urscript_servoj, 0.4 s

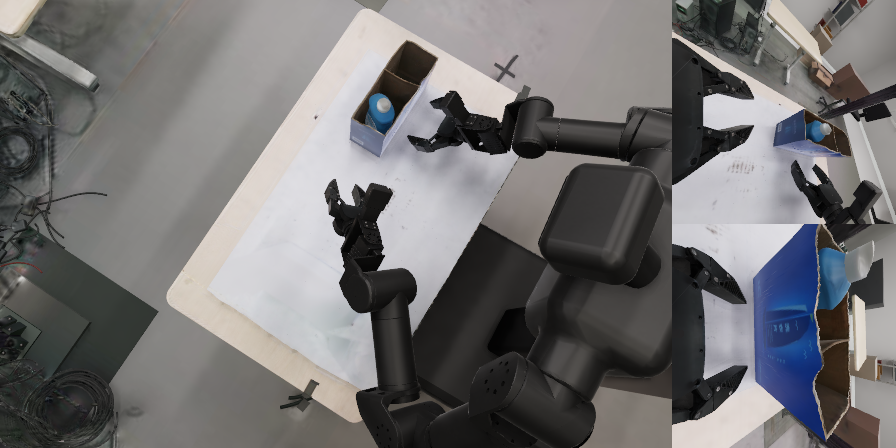R joints 18 -31 13 -102 -38 22 -20, 412 -297 26, 74 -1 -67, -2 -100 0, 108. L joints -17 32 -48 -114 -6 43 -22, 459 -6 152, 52 -57 -64, -85 -38 -37, 51. Camera 298 303 1442, 10 -17 -98, -85 -53 1
servoj([0.3155, -0.5338, 0.2227, -1.7816, -0.6586, 0.3783, -0.3420]) # right
rq_move(0) # right
servoj([-0.3049, 0.5502, -0.8303, -1.9836, -0.1037, 0.7579, -0.3917]) # left
rq_move(134) # left

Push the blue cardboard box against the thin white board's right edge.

servoj([0.1623, -0.4884, 0.2516, -1.6565, -0.6498, 0.4162, -0.3249]) # right
rq_move(136) # left
